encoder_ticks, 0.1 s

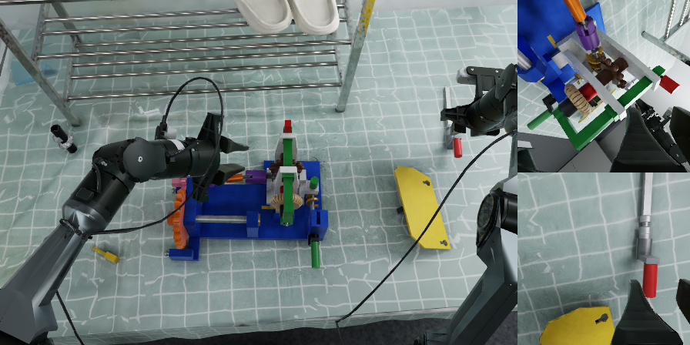R joints -20 118 -103 5 67 -12, 443 -450 108, 20 -5 -98, -17 -99 1, 35. L joints -24 86 -75 -38 45 -72, 336 23 236, 34 -66 -67, 75 -25 62, 30. Camera -8 -1 899, 43 -1 -90, -5 -100 -1
1823,3396,874,2099,2805,1913,35,1777,3027,1192,1610,2557,1231,30

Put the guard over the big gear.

1806,3492,797,2110,2831,1891,36,1727,3058,1167,1554,2486,1315,28
